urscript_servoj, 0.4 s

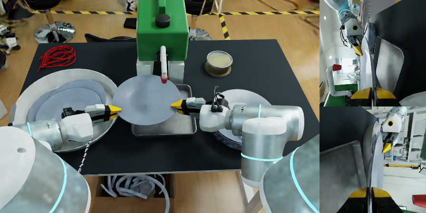R joints -71 80 -54 132 -7 88 -130, 655 -35 106, 31 90 -30, 10 29 95, 4. L joints 70 101 50 126 23 69 125, 638 162 104, 42 -87 -24, -12 21 -97, 3. Camera 57 38 845, 63 -2 -78, -2 -100 1
servoj([-1.2387, 1.3944, -0.9417, 2.3032, -0.1195, 1.5417, -2.2700]) # right
rq_move(249) # right
servoj([1.2278, 1.7562, 0.8778, 2.2046, 0.3978, 1.1962, 2.1858]) # left
rq_move(250) # left

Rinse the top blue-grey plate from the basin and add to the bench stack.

servoj([-1.2937, 1.4391, -0.9244, 2.2904, -0.1089, 1.4581, -2.2780]) # right
rq_move(255) # right
servoj([1.1938, 1.7263, 0.9055, 2.2289, 0.4223, 1.2643, 2.1772]) # left
rq_move(255) # left
